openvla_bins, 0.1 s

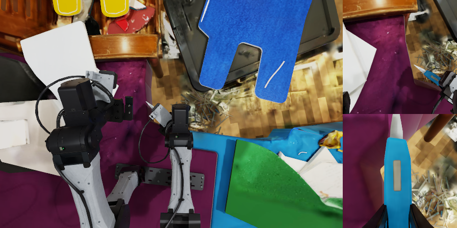R -21 22 857, -31 -26 91, 66 -76 0, 22. L -171 -47 612, 9 -41 91, 99 10 -5, 98. Camera 916, -5 -7 -100

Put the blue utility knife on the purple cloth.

116 144 128 128 127 114 29 128 128 128 128 128 128 255
